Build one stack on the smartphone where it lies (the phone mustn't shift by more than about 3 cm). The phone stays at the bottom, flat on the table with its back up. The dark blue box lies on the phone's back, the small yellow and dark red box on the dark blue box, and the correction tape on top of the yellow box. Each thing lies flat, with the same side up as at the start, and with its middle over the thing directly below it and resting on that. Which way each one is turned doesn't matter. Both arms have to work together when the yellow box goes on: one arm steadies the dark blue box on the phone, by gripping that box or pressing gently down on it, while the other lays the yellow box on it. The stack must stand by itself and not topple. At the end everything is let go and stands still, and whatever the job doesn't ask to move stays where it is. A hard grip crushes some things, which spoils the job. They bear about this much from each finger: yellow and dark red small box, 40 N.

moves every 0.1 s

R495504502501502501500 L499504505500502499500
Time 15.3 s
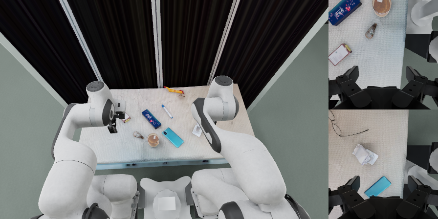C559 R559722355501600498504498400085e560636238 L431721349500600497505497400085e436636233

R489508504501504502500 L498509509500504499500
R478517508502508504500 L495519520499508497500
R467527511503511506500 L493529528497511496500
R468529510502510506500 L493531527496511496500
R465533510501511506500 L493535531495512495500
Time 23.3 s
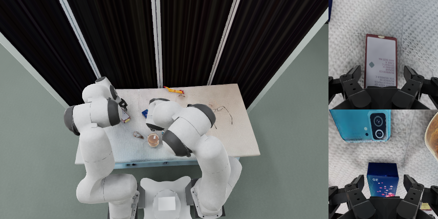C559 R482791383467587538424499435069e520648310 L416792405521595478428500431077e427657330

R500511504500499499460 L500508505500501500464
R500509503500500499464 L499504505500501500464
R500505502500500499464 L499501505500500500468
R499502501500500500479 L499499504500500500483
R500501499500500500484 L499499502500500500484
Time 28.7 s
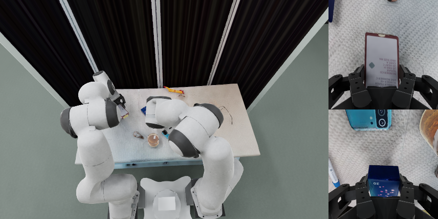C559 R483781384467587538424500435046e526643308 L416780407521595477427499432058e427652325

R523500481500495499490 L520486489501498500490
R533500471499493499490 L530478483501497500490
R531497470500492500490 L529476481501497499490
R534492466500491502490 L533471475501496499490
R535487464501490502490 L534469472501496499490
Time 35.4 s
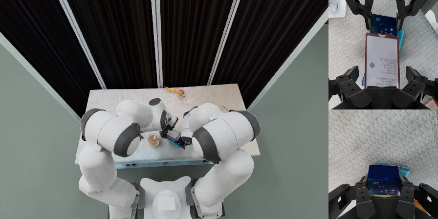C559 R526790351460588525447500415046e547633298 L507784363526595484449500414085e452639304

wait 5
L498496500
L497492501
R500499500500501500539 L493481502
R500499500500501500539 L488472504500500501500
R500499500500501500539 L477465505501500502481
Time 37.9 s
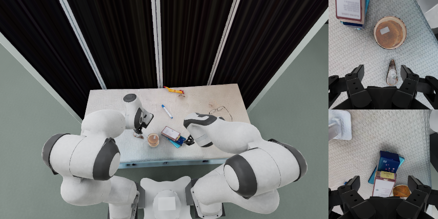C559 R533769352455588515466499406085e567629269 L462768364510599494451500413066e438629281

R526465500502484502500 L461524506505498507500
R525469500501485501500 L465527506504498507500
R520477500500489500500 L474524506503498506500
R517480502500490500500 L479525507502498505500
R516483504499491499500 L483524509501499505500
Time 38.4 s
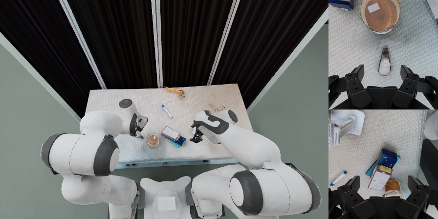C559 R539760351451586509482500402085e569630256 L452774363505600499452501412066e437630283

R516484504499491499500e491500496 L484524510501499504500
R517485504499492499500 L485523510501499504500
R517487504500492499500 L486522509501499504500
R517489503500493498500 L487520508501499503500
R516490502500493498500 L489519508501499503500
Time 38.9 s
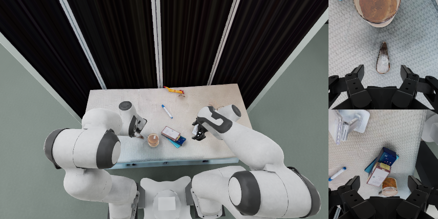C559 R541755353449586505489499401085e568631255 L449778364503600500453501412066e437631288

R515491501500493498500 L490518508
R516490501500492498500 L491518508
R515492501500494498500 L492516508
R514494501500496498500 L493514508
R513496501500497498500 L493512508
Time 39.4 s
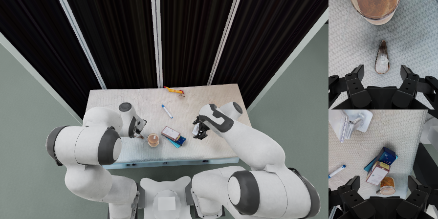C559 R542753353449586503494500400085e568631255 L448781364502600500453501412066e437631290

R512498500500497498500 L494510508
R512498499500497498500 L494510508
R512498499500497498500 L495509507
R510498500 L497507506
R507498501 L499504506
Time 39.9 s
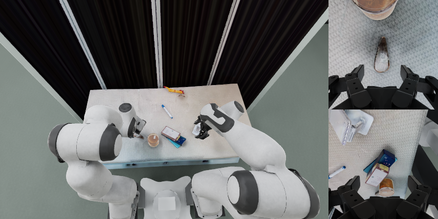C559 R545753353450587502496500400085e567631255 L446783365500600500453500412066e437632293

R503499501 L500501504
L501499503
L501498500
L500498499
L500498498
L500498498
L500498498
L500498498
L500498498
L500498498
L500498498
L500498498
L500506497500502500500
L500515496500504500500
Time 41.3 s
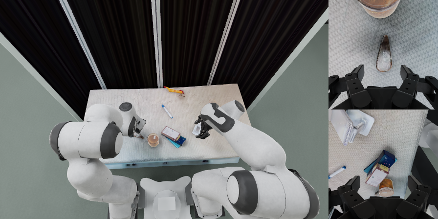C559 R545752353450587502497500400085e567631255 L446784366500600500453500412066e437633295

L500523497500504500500
L500530498500503500500
L500530500
L500527501
L500520503
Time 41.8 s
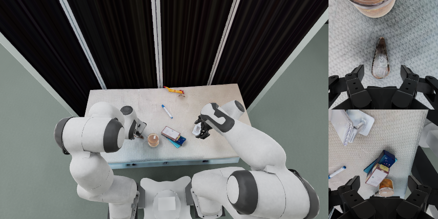C559 R545752353450587502497500400085e567631255 L446790364500600500452500412066e438635300

L501514505
L501509506500502500493
L501507507501502500493
L501507507501502500491
L501508506
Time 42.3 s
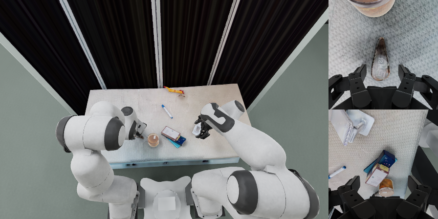C559 R545752353450587502497500400085e567631255 L446792364500600500452500412057e438636302

L500508505500502500494
L500507504
L500505503500501500460
L500502502500500500463
L500499500500500500466
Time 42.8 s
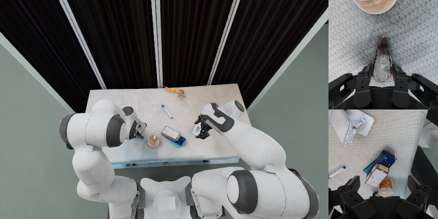C559 R545753353450587501497500400085e567631255 L446794366500600500451500413036e439637305

L500498499500500500479
L500498498500500500479
L500498498500500500479
L500498498
L501498498
L501498498
L500498498
L500491498
L500484498
L500470498
L500457498
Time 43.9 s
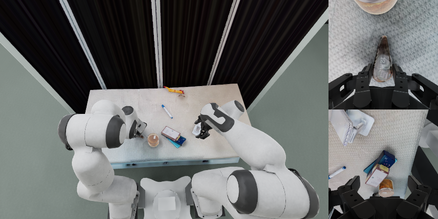C559 R545753353450587501497500400085e567630255 L447792366500600500450500413036e438636303

L500451497
L500451496
L499462494
L499473491
L499485490
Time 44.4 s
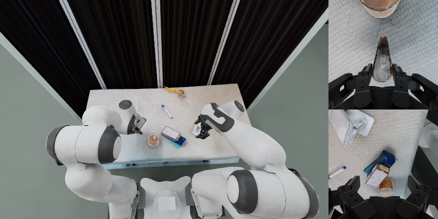C559 R545753353450587501497500400085e567630255 L446779367500600501450501413036e437631291

L499492490
L500496492
L500496493
L500495494
L500495494
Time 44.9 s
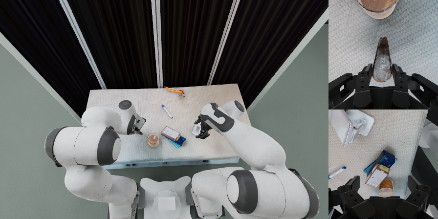C559 R545753353450587501497500400085e567630255 L446778366499600501450500413036e437631289

L500495494
L500495496
L501496497
L501498498
hold
